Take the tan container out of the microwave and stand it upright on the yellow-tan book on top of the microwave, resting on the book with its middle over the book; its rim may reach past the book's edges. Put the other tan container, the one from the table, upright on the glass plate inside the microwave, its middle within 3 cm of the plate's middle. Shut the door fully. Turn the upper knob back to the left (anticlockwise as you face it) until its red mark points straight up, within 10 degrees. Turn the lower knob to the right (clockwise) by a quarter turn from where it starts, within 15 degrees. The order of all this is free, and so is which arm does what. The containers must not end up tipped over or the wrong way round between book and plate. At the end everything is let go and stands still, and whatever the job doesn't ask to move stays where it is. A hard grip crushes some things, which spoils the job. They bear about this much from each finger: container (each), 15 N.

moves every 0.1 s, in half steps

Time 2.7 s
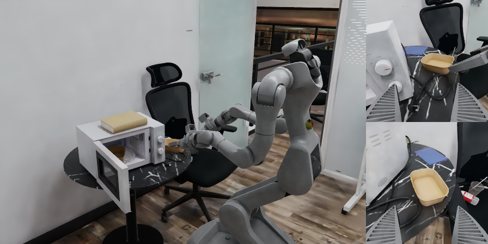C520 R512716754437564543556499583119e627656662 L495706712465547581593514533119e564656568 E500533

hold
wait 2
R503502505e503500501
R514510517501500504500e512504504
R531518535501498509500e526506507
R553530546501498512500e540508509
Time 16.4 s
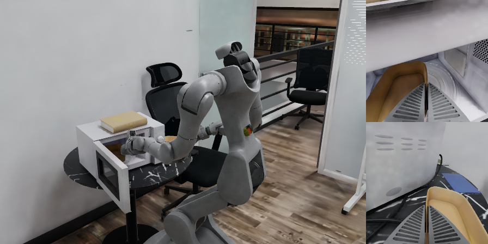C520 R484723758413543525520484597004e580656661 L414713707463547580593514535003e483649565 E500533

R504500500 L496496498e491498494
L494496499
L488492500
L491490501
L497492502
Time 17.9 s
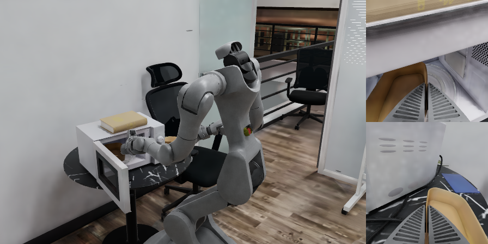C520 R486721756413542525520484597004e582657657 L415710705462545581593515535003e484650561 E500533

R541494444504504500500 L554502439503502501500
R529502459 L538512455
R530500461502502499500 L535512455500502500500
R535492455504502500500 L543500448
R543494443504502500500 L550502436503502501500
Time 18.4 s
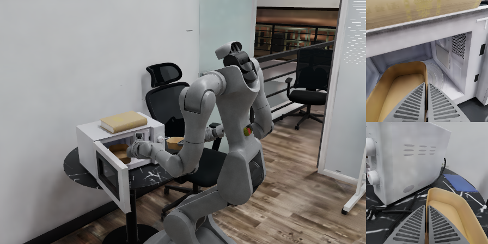C520 R494719745414541529523481596004e592657643 L425709694463542583593515534003e493656547 E500533

R529498463 L535510455
R528494462504502500500 L537506456500502500500
R533488454507502500500 L545496451503504501500
R541492444507502500500 L550500441503504501500
R529496463 L536502459
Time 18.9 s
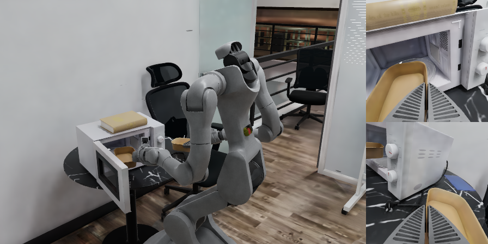C520 R502717734414540532525479594004e600654630 L435708682465540585594515532003e502657534 E500533

R527496460 L537494461503502501500
R528490450506502499500 L543482452
R534490441507504500500 L552480447503502501500
R519496455 L536492464
R513496452504500500500 L530476472503504501500
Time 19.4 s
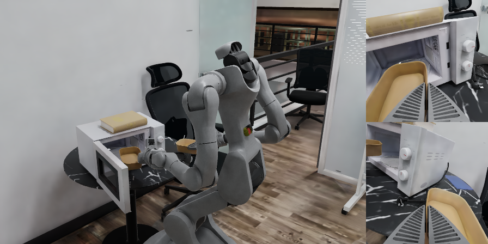C520 R508715724415538535528476593004e605650618 L443704673465537586594515531003e510656523 E500533

R507490439504500500500 L529450475506504501500
R510490428504502500500 L534442472506504501500
R508494455 L525470480
R498496454503502501500 L515468491
R485492441504502500500e524468462 L512446497502502499500
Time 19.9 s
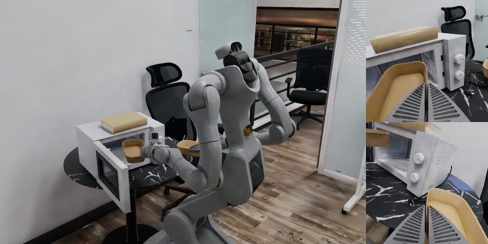C520 R510713712415538538530473592004e607645608 L448692669467534588594515529003e514654517 E500533

R481492432503502501500e530462461 L511432498
R494500457 L507460496
R485500460502502499500 L504458500500502500500
R466494448 L506444501501502502500
R460494442503504501500e517474478 L504430502504502502500
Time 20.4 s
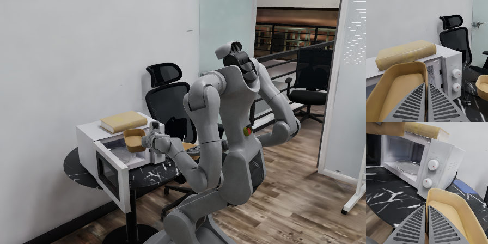C520 R503711698416536541533472590004e609638599 L451675670469531590595515528003e513654517 E500533

R476500465e532482499 L503456501
R479506466 L501454502
R461502456501502497500 L502440503501502502500
R451498450 L502426508
R471498471e514496503 L499454503
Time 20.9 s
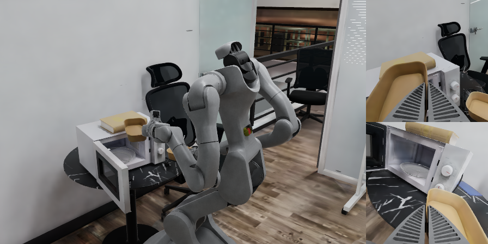C520 R494711688418537543535472589003e610634595 L452661672470529591595516526003e510655519 E500533

R469500472500502500500e521498511 L494454513
R459502460502502499500 L490446525500502500500
R449498452 L484430531
R467496473 L485454518
R467500473500504500500e504504507 L477470531497500499500
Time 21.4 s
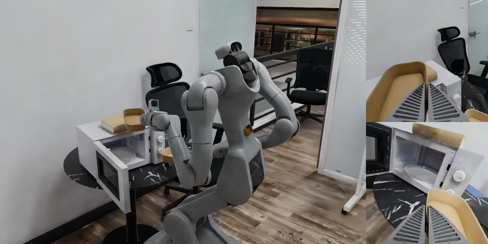C520 R486711679419537545537472589003e610634594 L450650678472529591596515525003e502656529 E500533

R454500460e502506508 L469480549492500498500
R448500454502502499500 L460474560493500500500
R467500473 L469480538
R485500491e510510520 L486490511e488498522
R472500482e505514520 L482502525496498498500
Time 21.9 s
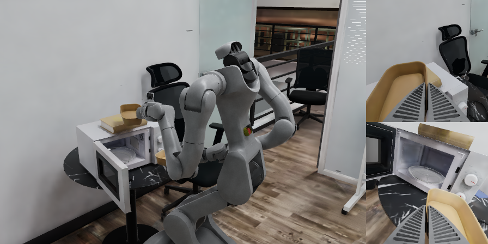C520 R478712672420537547539472588003e610635595 L445647687472533590596516524003e491655542 E500533

R473498483e504514518 L484506524e479494534
R486496492e511512521 L487498510e487496517
R494498499e517512527 Le498500504
R472496482501500502500 L483506522494500499500
R473494483e494512509 L483506522e479492531
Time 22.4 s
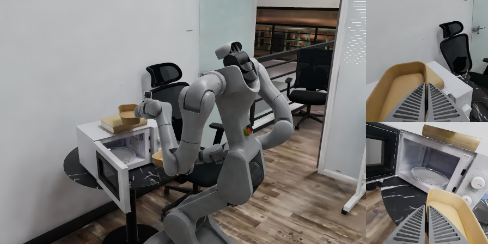C520 R474712669420537547539472588003e611637599 L441647692472535589596516524003e487654548 E500533

R486496492e504512518 L492498510e492496517
R496498500e512512528 Le500500504
R493496500e513512529 L499504498e501500502
R471494483503500501500 L484506524496500498500
R473494483e489512509 L483506522e482490532
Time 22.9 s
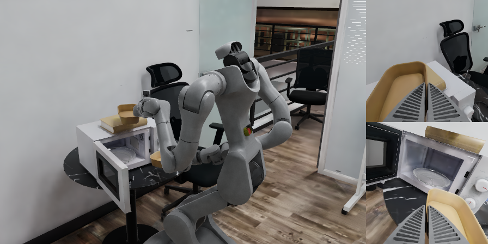C520 R471711667420537548539472587003e612640603 L440648695473537589596515523003e485653551 E500533

R486498492 L490498513
R496502498e505510520 L495500503e496498509
R497502495e510512527 Le497498507
Re511512533 Le499498506
R474500488500502500500 L482502525494498499500
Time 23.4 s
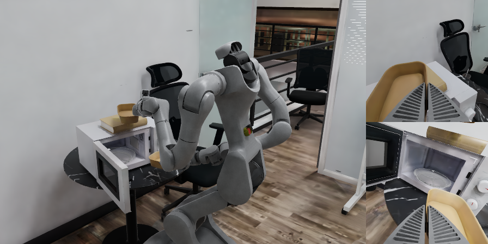C520 R469711666421537548540472587003e612642607 L438648697473538588596515523003e484652554 E500533

R472498489e486516516 L482502525e480486533
R486498497e498516527 L491496512e491494515
R475502490 L481502526497500499500
R474498488e484516517 L484504524e483486527
R463498485 L478498537496500498500
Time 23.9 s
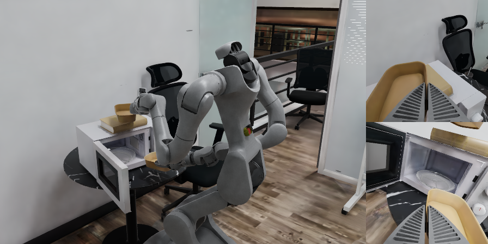C520 R463711663421537549541472587003e609645610 L434649703472541587596515523003e479649561 E500533

R471502487 L485500533
R484500493e488512512 L496496517e491490520
R467500499502502499500 L488504526496502498500
R471504499e477518519 L489506523e489486523
R457498498 L483504534497500499500
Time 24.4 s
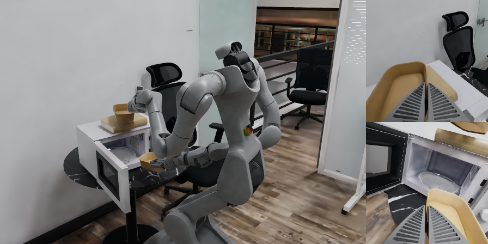C520 R456711661421537550542472587003e603648611 L431650709474544586596514522003e476645567 E500533

R448502499 L476508541496500500500
R460500499 L479500531
R466500502 L488500519
R467502504 L493508511
R467500504 L495510508
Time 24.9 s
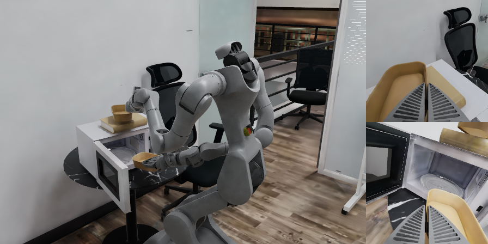C520 R446711662421537550542472586003e594651612 L427653715473546585596515522003e474642572 E500533

R472502501 L495508508
R478502499 L497506507
R483502499 L499504506
R486504499 L499502506
R487504498 L499502506
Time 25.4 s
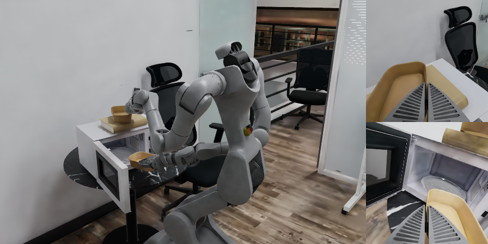C520 R441711663421536550542472586003e589652612 L426655716473546585596515522003e474642572 E500533

R490504499 L499502503
R490504499 L499502503
R490504499 L498502504
R493504500 L499502503
R496504498
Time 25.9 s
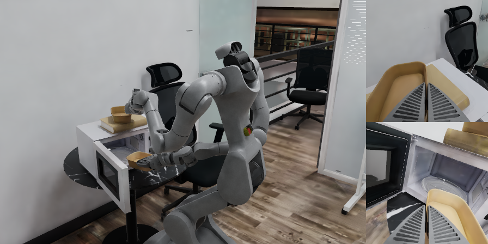C520 R439711663421536550542472586003e587653612 L425656716473546585596515522003e474642572 E500533

R499504498
R501504497
R501504497
R502504499
hold
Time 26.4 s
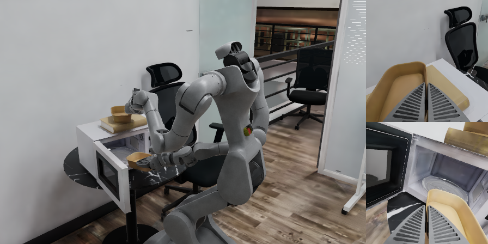C520 R438711663421537550541472587003e587653613 L425655717474546585596515522003e474642572 E500533

hold
hold
hold
R474498511501500502500
R446498524
R432492530502502503500
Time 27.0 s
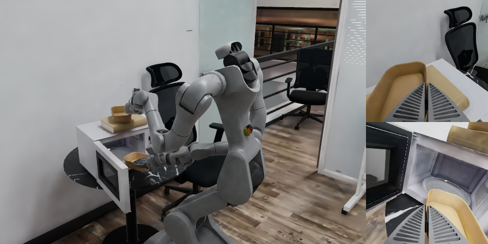C520 R432712665421536550541471586003e581654615 L426655717474546585596515522003e474642572 E500533

R429490534
R431488537
R432486542502500503500
R437492546
R439490549
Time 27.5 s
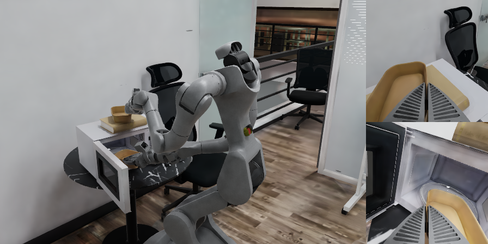C520 R417712675421536551542470586003e566655620 L426655717474546585596515522003e474642572 E500533

R443488552
R444490553500500504500
R445492555
R446490554
R447488556
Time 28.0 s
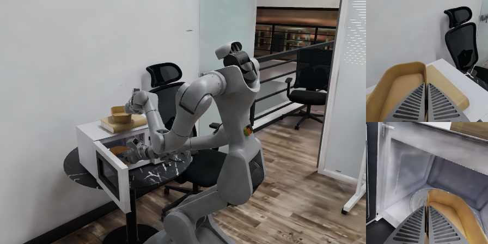C520 R405713688421535551542470586003e552654628 L426655717474546585596515522003e474642572 E500533

R450490552
R464488534
R470490528
R473496528
R475496527
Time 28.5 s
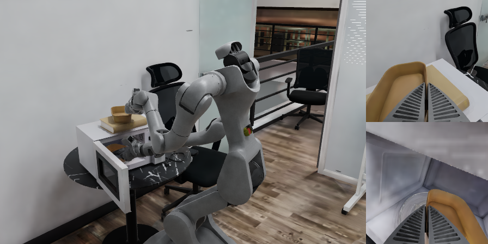C520 R397713696421535551542470586003e543651633 L426655717474546585596515522003e474642572 E500533

R478494521e477492524
R484494512e486496520
R490496511
R493504507
R495506503
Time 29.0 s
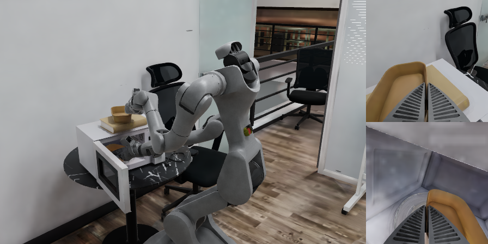C520 R395715699421535551542470586003e539650637 L426655717474546585596515522003e474642572 E500533

R494502501
R494502501
R494502501
R494502501
R496500500
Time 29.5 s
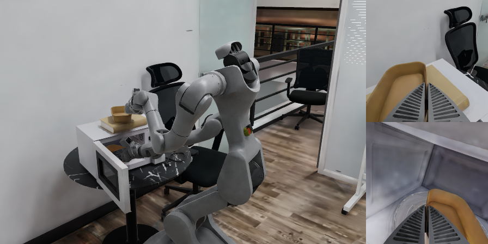C520 R394716700421534551542470586003e537649637 L426655717474546585596515522003e474642572 E500533

hold
hold
hold
hold
R499500498499500503540 L500502500499500498537
R500502500500500500540 L500504500499500498537
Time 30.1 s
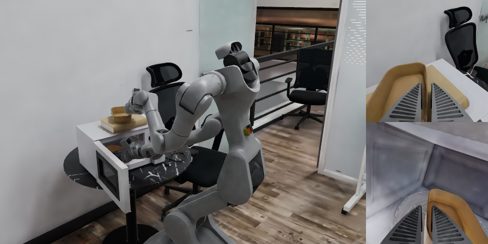C520 R394717699421534550542471586029e538649637 L426655717474546585596515522028e474642572 E500533

R515476486500500500540 L506484487500500500520
R531450469500500500522 L511464472
R556468461495502503511 L509466461
R570488464490502506500 L503476458497498499500
R569498471490502506500 L499484461
